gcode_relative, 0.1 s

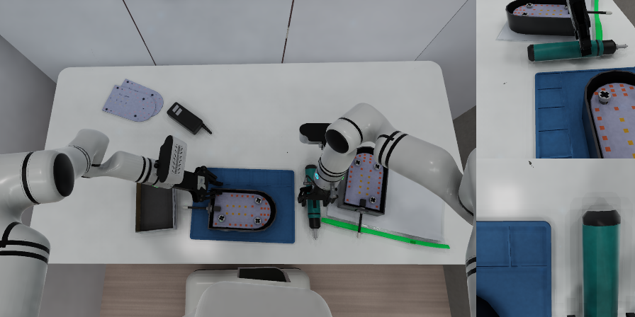R 283 -173 40, -23 0 -97, 1 -100 0, 49. L 311 82 59, -3 -70 -71, -100 4 1, 17. Camera 157 -2 852, 28 4 -96, 2 -100 -3

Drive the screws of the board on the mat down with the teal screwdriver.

T1 G91 G1 X-0.5 Y-0.3 Z-2.5 A0.0 B0.0 C0.0 S49.6
T2 G91 G1 X-0.3 Y-0.9 Z-1.1 A0.0 B0.0 C0.0 S16.4
